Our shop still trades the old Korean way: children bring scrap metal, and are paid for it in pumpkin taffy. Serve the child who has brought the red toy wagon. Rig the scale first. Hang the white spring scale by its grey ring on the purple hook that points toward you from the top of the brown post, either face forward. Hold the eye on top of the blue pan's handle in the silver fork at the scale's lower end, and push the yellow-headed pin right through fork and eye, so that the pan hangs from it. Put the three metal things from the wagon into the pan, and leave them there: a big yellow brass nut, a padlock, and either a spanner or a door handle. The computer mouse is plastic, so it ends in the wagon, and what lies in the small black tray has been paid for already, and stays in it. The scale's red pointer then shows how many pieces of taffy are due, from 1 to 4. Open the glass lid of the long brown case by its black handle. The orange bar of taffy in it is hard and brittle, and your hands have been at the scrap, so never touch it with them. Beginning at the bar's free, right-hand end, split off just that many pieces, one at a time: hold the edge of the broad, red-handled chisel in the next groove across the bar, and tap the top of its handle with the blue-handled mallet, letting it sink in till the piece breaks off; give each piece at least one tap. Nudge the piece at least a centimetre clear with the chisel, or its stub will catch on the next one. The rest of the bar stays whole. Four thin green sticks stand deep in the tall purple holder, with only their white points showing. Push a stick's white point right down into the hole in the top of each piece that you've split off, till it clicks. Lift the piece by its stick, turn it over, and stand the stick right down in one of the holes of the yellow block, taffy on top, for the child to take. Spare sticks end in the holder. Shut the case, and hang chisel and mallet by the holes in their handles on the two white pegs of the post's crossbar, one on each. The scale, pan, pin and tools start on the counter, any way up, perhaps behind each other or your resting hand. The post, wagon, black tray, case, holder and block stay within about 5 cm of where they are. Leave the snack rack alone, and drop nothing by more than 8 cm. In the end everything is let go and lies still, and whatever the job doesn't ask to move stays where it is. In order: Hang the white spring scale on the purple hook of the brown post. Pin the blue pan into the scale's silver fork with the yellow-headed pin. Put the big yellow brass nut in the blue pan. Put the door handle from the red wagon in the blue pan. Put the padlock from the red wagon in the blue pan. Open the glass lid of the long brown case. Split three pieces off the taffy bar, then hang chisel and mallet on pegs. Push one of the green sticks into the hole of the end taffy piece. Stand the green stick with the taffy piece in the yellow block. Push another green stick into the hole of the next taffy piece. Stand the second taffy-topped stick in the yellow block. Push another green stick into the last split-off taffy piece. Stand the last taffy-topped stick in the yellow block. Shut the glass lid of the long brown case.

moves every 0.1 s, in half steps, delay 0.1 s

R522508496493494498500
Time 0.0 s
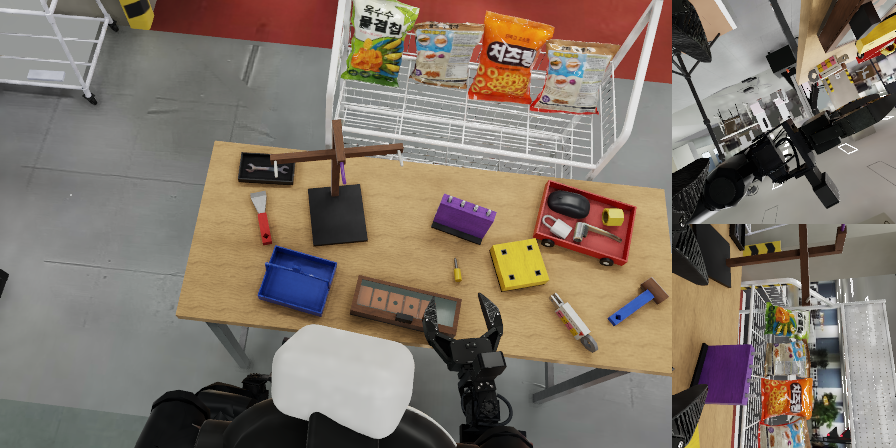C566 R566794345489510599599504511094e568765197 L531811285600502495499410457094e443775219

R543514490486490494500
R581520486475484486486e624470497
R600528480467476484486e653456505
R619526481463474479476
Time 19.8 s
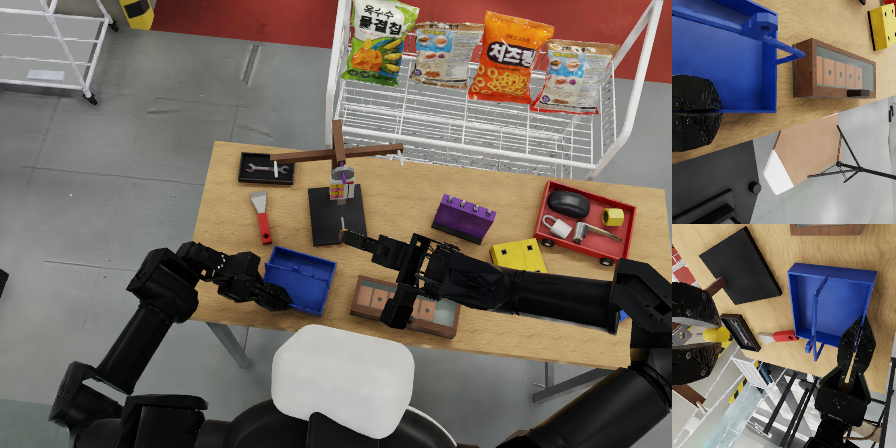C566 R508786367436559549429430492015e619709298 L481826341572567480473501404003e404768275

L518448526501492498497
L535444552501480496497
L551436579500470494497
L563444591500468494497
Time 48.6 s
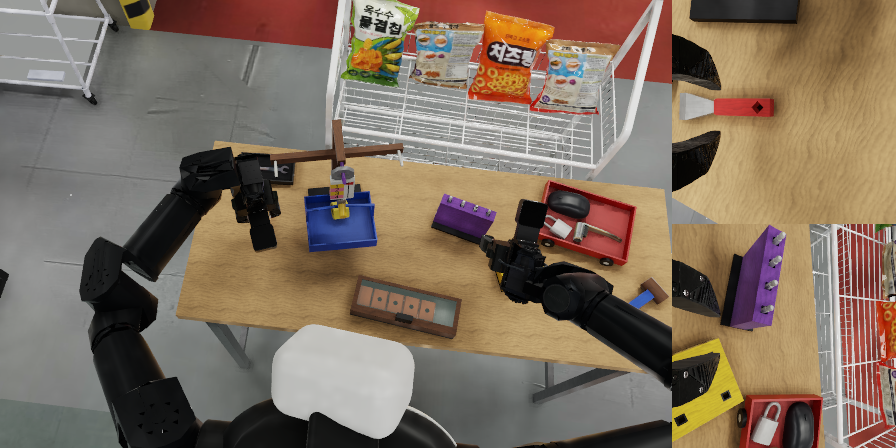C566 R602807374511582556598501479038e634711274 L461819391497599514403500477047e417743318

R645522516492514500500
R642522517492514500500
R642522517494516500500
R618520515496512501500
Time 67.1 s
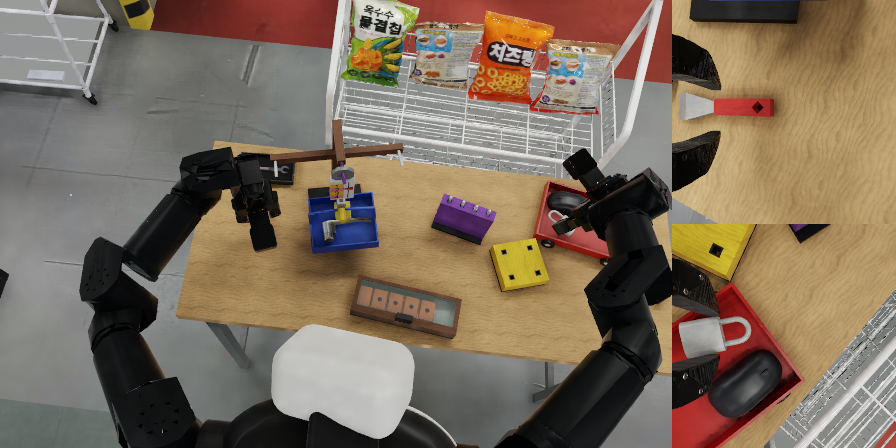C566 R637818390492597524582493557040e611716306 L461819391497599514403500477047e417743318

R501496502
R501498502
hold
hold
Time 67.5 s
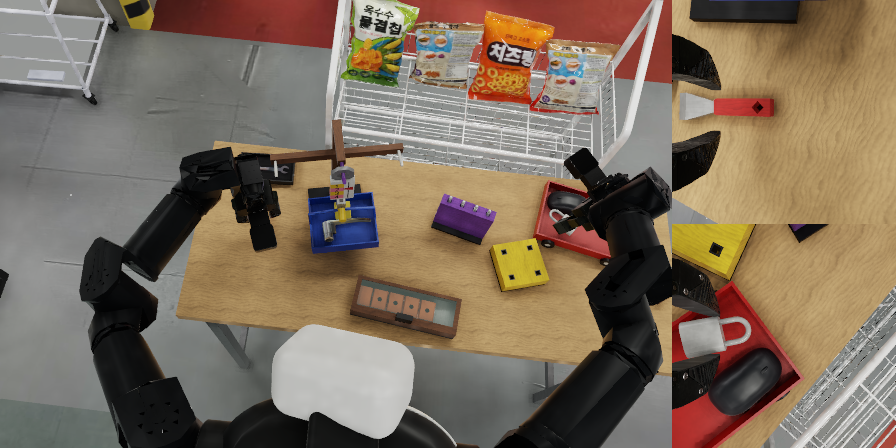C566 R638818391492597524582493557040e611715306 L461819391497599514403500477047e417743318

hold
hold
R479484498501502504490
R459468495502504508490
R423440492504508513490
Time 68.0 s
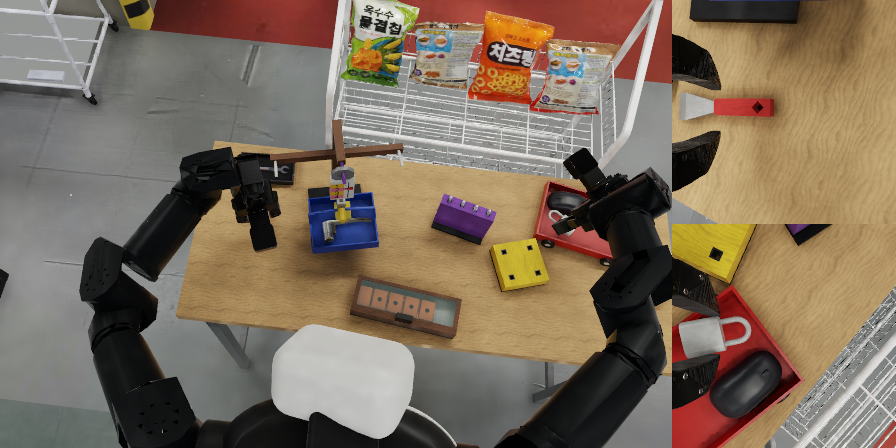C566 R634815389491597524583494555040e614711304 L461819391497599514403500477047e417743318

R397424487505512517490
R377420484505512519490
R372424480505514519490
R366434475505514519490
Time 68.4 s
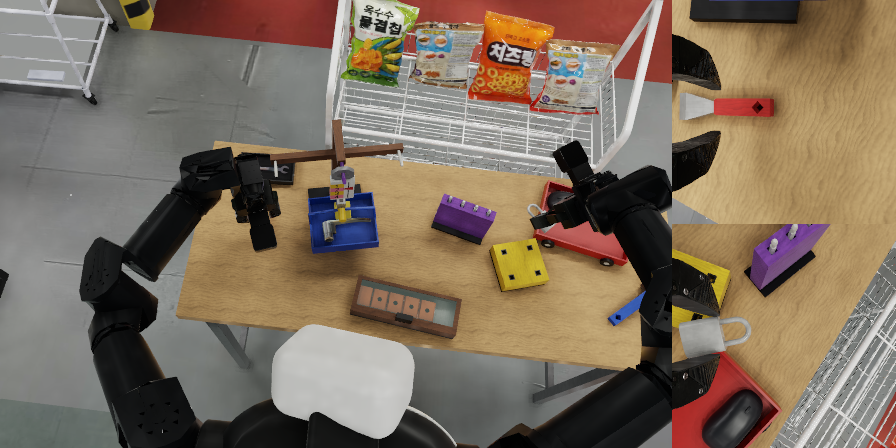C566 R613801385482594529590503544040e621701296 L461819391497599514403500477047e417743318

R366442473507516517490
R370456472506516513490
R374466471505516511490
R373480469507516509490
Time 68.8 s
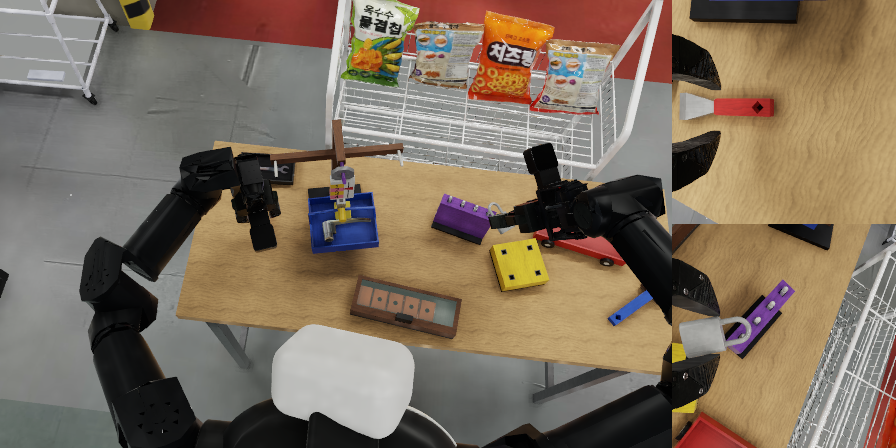C566 R587792380478591536594511531040e625699289 L461819391497599514403500477047e417743318

R371490469508518506490
R364506465507520502490
R358514467508520500490
R355522465507518496490
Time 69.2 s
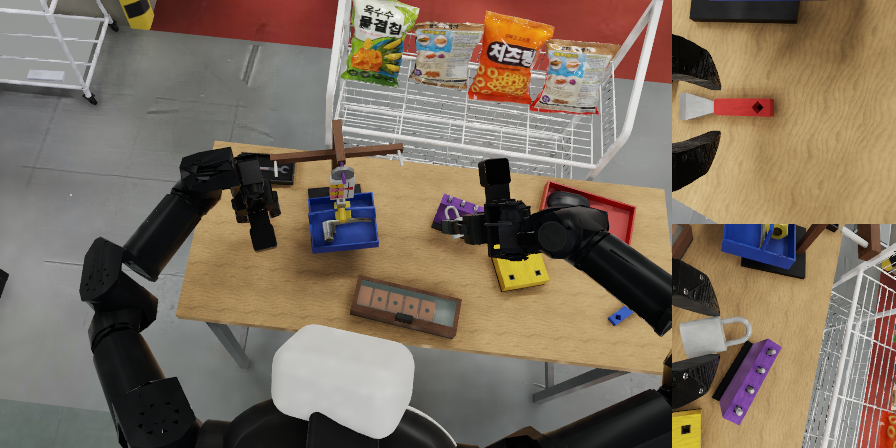C566 R561791376484588546598510515040e623702292 L461819391497599514403500477047e417743318

R358526469508518492490
R363530476509518487490
R364532480510516485490
R382530487510514485490
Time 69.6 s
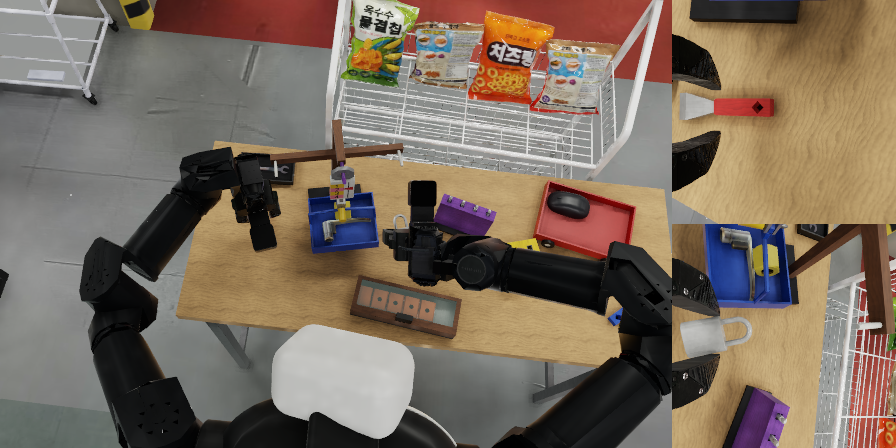C566 R534796373501584554600499500040e609708307 L461819391497599514403500477047e417743318

R402526492509512487490
R435518499507510490490e407512547
R454512500504506493490e428496531
R487504504502504493490
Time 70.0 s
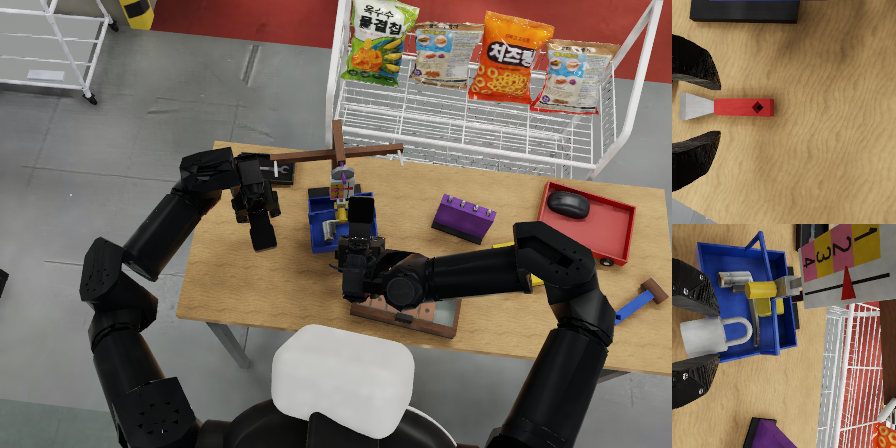C566 R518801371511581558599491493040e591713319 L461819391497599514403500477047e417743318

R499500504
R505500503
hold
hold
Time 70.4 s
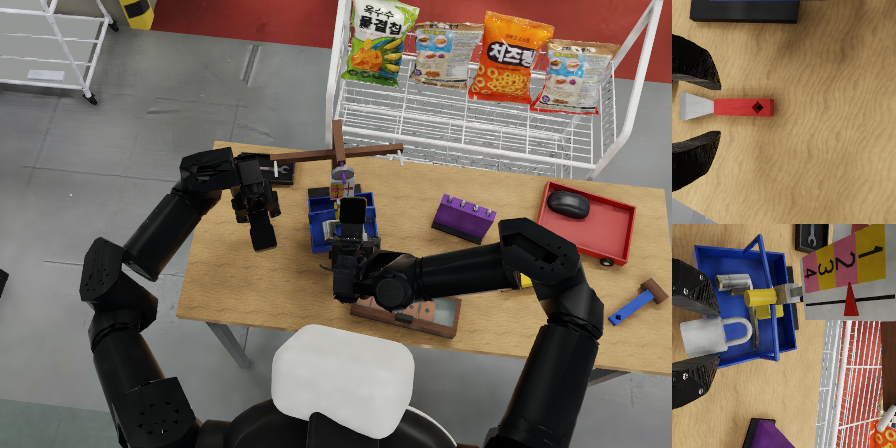C566 R518801372512580558599490493040e587712320 L461819391497599514403500477047e417743318

hold
R499506517505498503490
R497512534508496506490
R498520538508498506490
R499524535507500504490
R501528525503504495490
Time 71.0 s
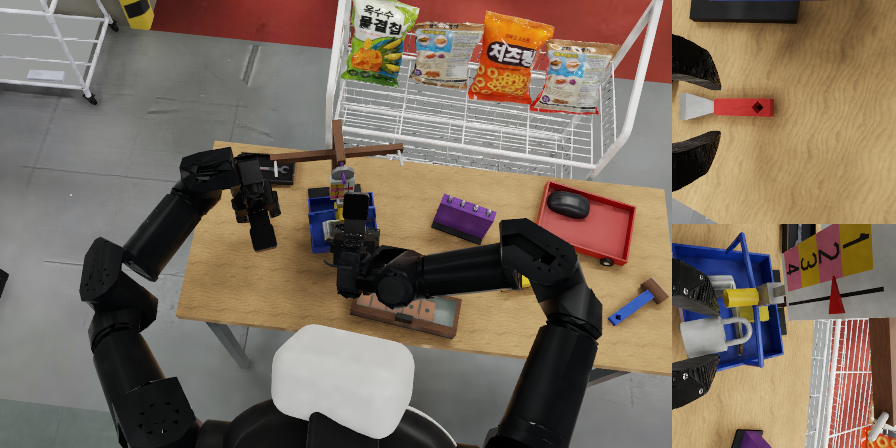C566 R517803380508577563600495494040e586714320 L461819391497599514403500477047e417743318

R505532517501506487490
R503532510496502493490
R505534505490502501490
R502528506494502508490
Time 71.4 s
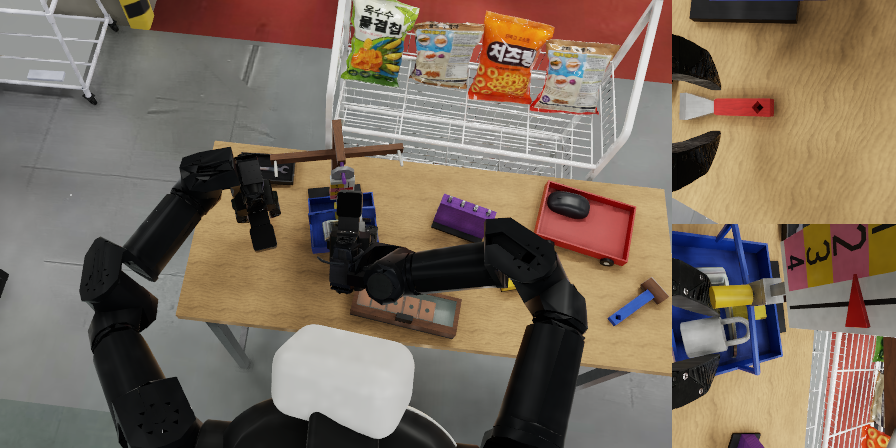C566 R517810382513578561599490492040e582717321 L461819391497599514403500477047e417743318

R494524508499500511490
R493524504501500512490
R491522505501500512490
R496516501500500506490
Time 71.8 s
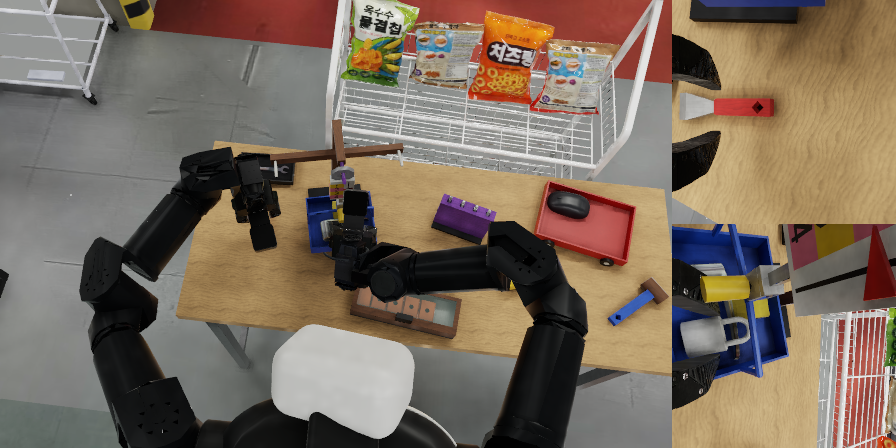C566 R516814384506579561600499492040e583720321 L461819391497599514403500477047e417743318

R501508498
R502502499
hold
hold
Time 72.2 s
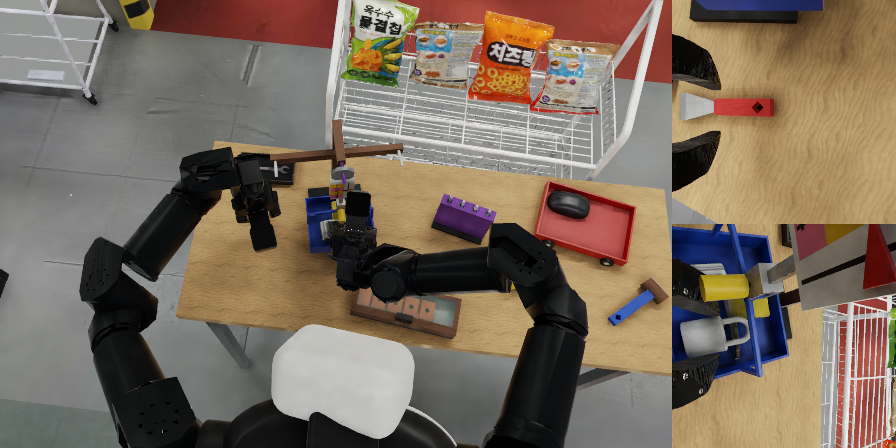C566 R516815384506579561600499491040e584721320 L461819391497599514403500477047e417743318

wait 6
R499500498500500500514
R499500498500500500507
R500500500500500500505
hold
hold
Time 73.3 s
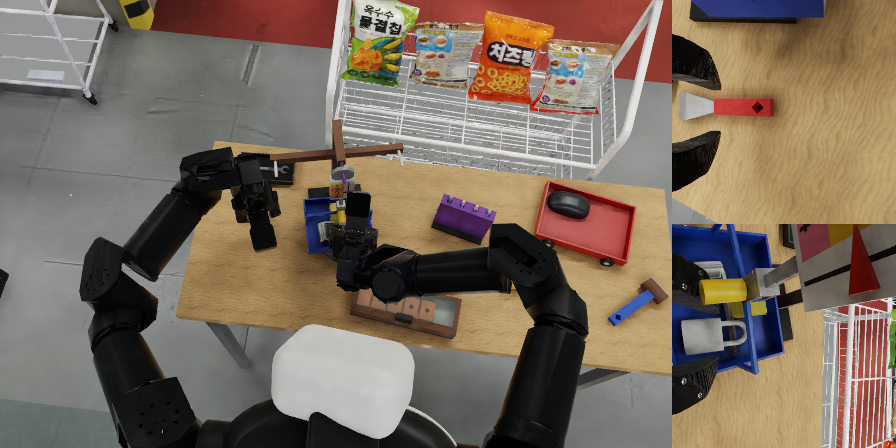C566 R516815384506579561600499492046e584721320 L461819391497599514403500477047e417743318

hold
hold
R499482488
R498464478
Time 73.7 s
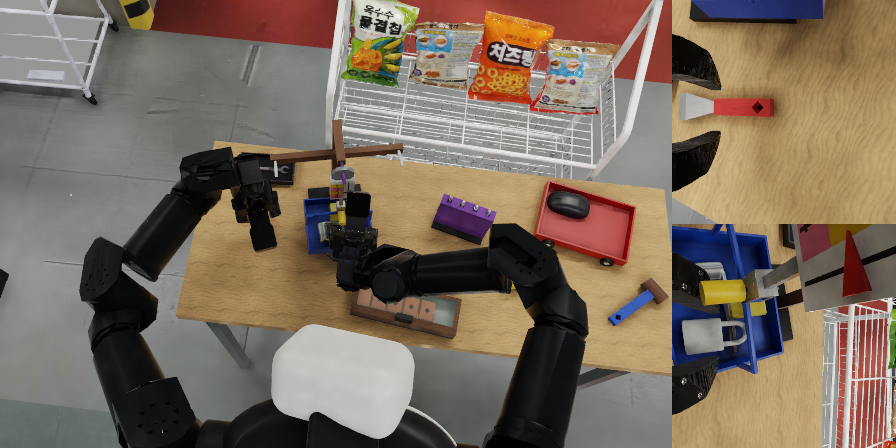C566 R516814382506579561600499491046e585720320 L461819391497599514403500477047e417743318

R493444467
R491438461
R491442459502496501500
R491446461503492503500
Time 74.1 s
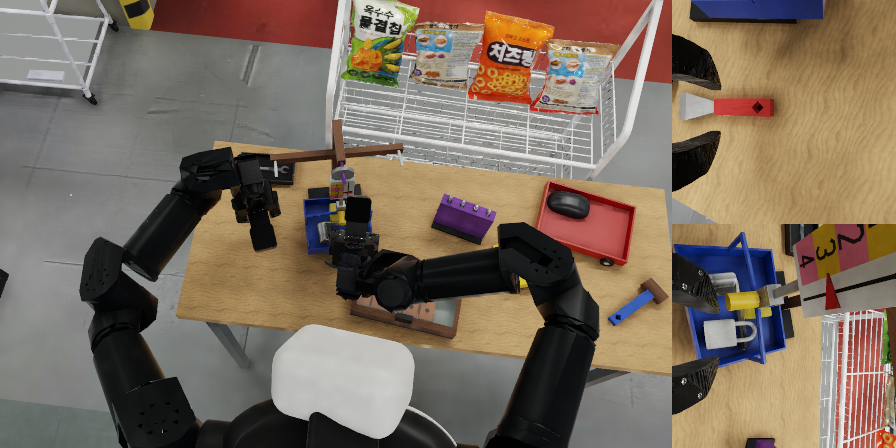C566 R515803375506579561600499492046e590716319 L461819391497599514403500477047e417743318

R497460466507474510500
R499470473513456517500
R513482465519446516500
R512480459523440516500
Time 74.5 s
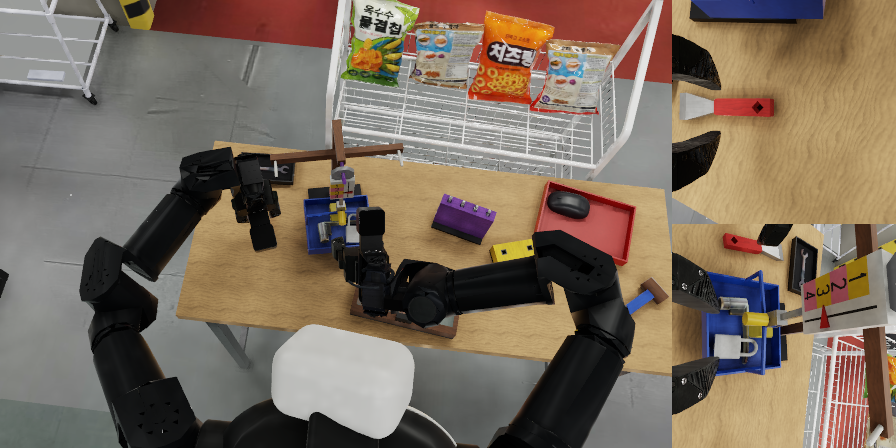C566 R514796369478571567597509522046e604711311 L461819391497599514403500477047e417743318

R515486456525440514500
R518488462528444513500
R521494465530448510500
R522496469532452510500
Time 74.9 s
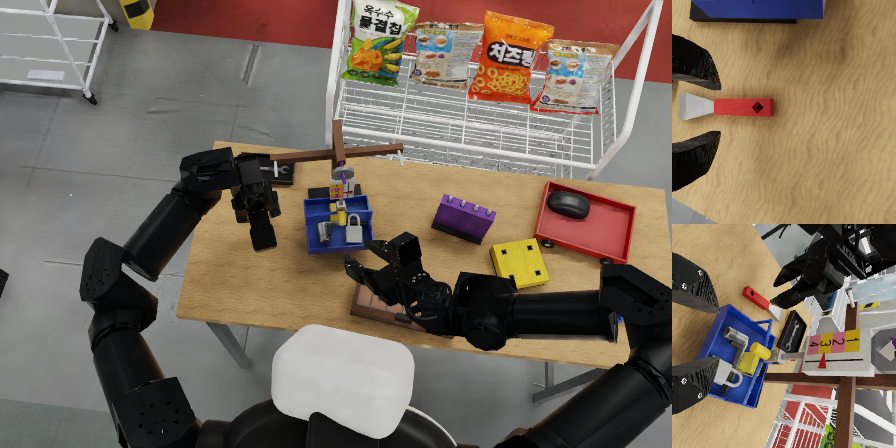C566 R515792360441551562575509565046e621711297 L461819391497599514403500477047e417743318

R524494475538454510500
R525500472542454509500
R531508471548456507505
R532508472552458506505
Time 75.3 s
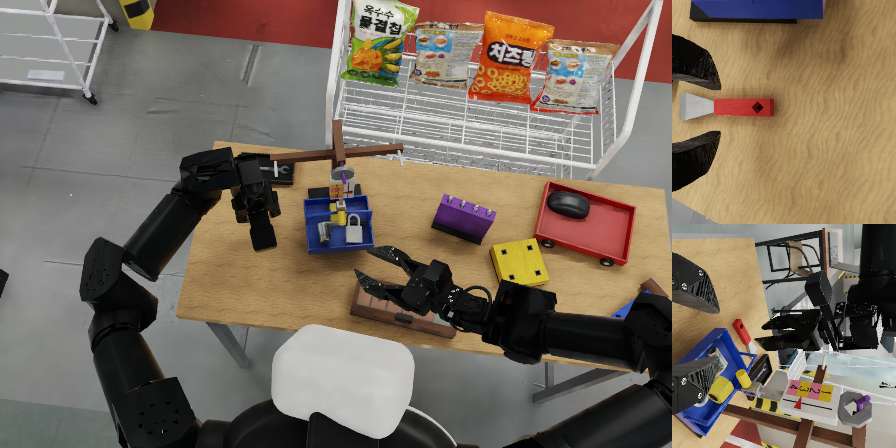C566 R518788353416526548546487588047e626717289 L461819391497599514403500477047e417743318

R534514474555464503506
R531510479559468504500
R530514481556476501500
R529516486553484498500
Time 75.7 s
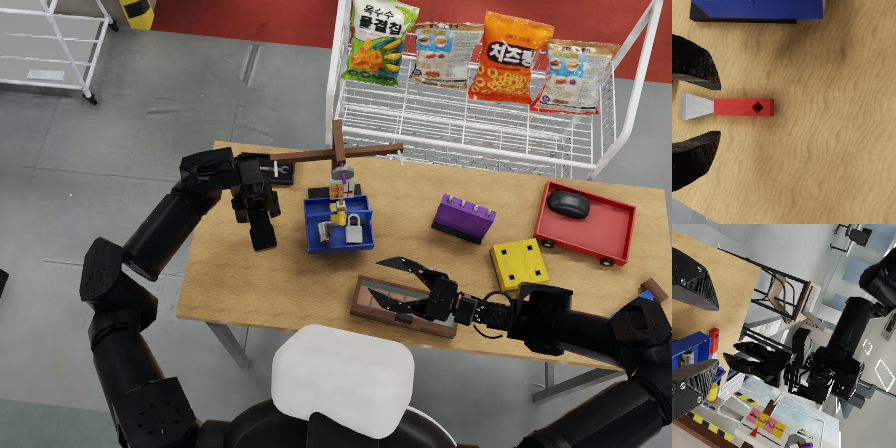C566 R524790346406507532525451583052e623727290 L461819391497599514403500477047e417743318

R527512486550488494500
R524510489550492492500
R526510489554498487500
R527516486557504480500
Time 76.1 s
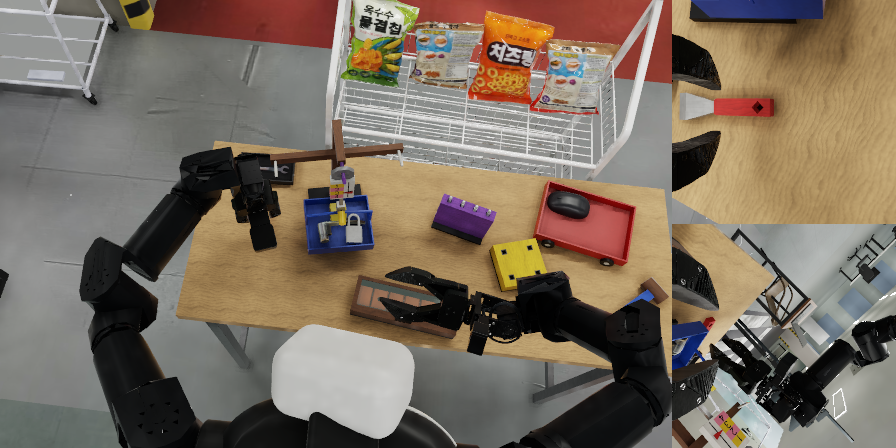C566 R529794342404504527513420559052e624731287 L461819391497599514403500477047e417743318

R524512483555508472505
R517512479553510467505
R513508480548512462505
R511506480540514458500
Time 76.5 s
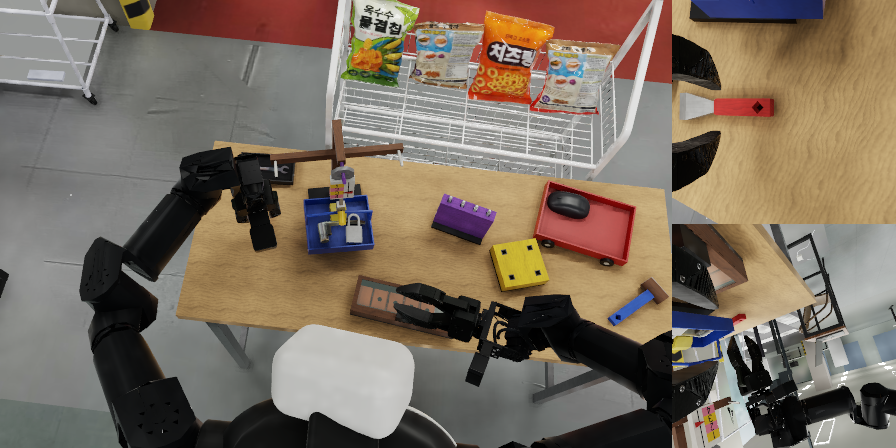C566 R535801338409517537491403524056e632725273 L461819391497599514403500477047e417743318

R509506479534516449500
R504506478530518444500
R499500480522516446500
R496502476515514448500
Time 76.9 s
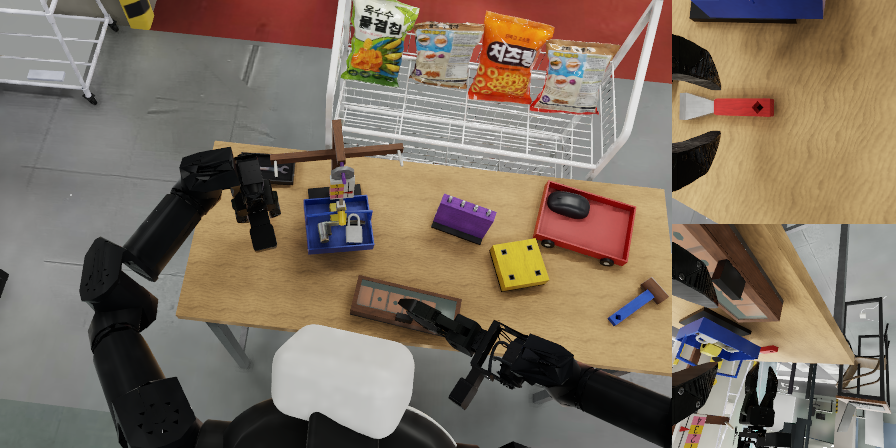C566 R539805335428544554451413506057e637721258 L461819391497599514403500477047e417743318

R497502480509512452500
R495502481507510457500
R493504483503508460500
R493506483500508463500
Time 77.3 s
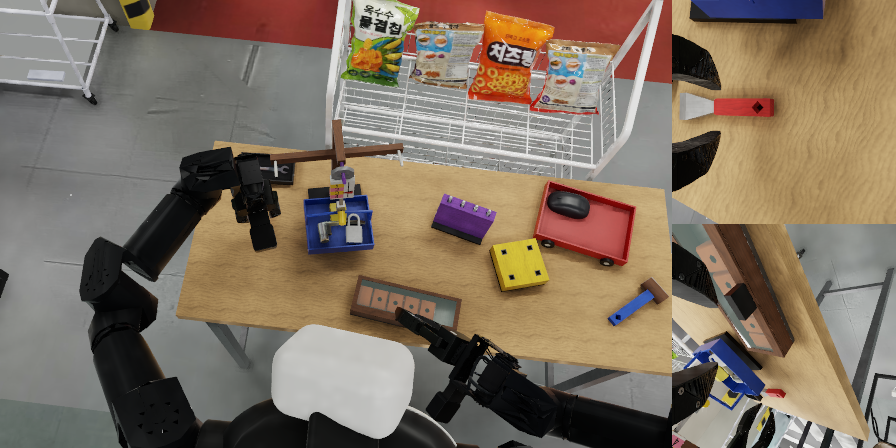C566 R541807332454563563423436507057e636722258 L461819391497599514403500477047e417743318

R492504486498508463500
R494504485496508464500
R492502488495506466500
R493504490492506465500
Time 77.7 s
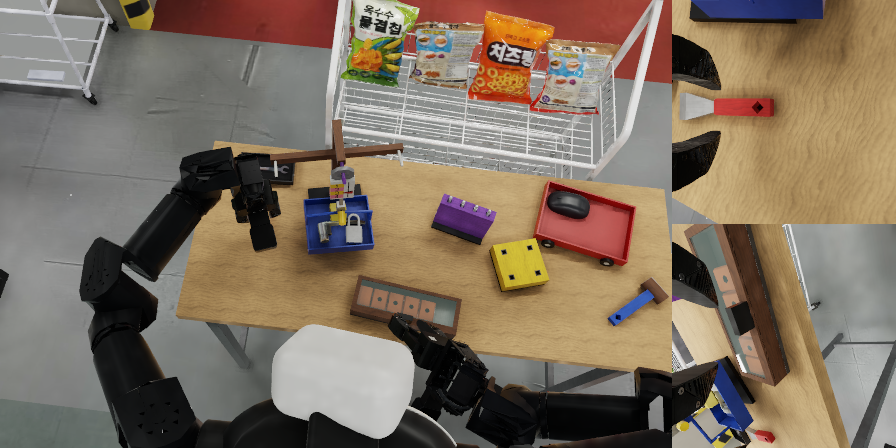C566 R542809330478575563409461514057e632728271 L461819391497599514403500477047e417743318

R492502494494506464500
R490500494495506466500
R493502496493504473500
R493500498494502479500
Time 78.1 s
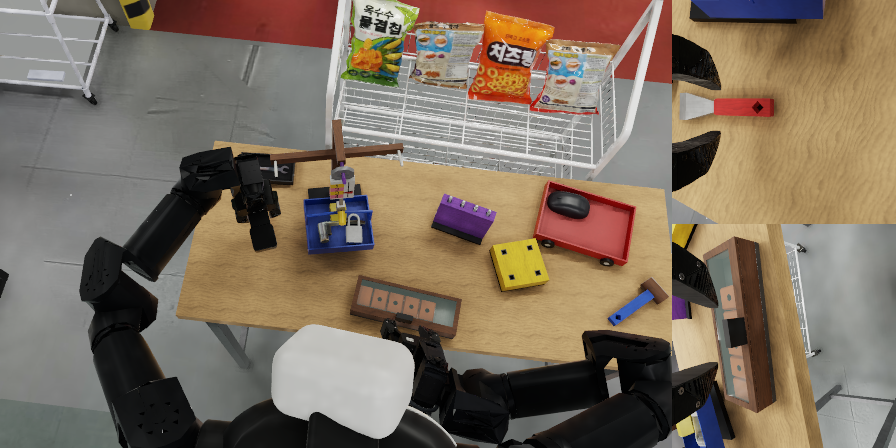C566 R542810327501581559403486521057e622735287 L461819391497599514403500477047e417743318

R498498501497504480500
R496500501495504481500
R496500501497502488500
R495496505
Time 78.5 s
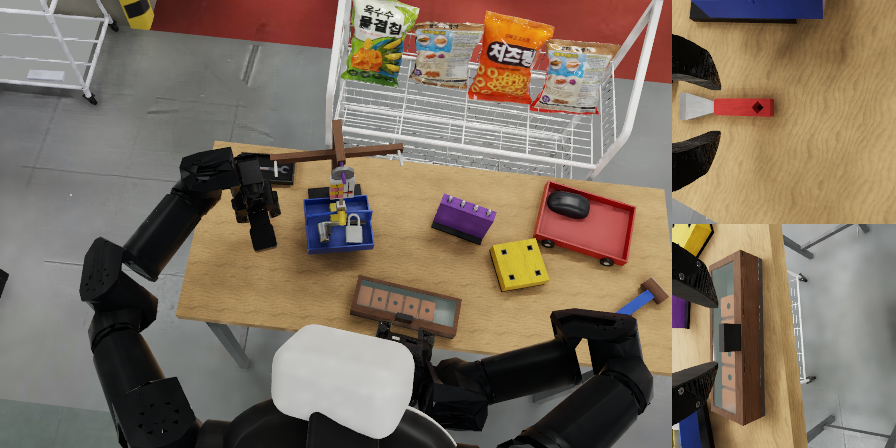C566 R542810327513582555403500524057e616737295 L461819391497599514403500477047e417743318

R499498504
R499498502
R499498502
R499498502
R499498502
R499498502
R500512516
R502528531
R507534533
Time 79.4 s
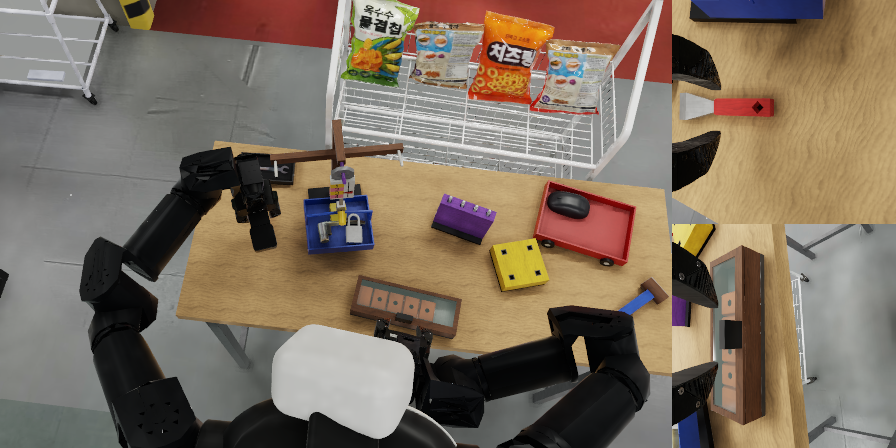C566 R542813330513582556403499523057e615737296 L461819391497599514403500477047e417743318

R508536529
R508532523
R509530516
R504518507498500501495
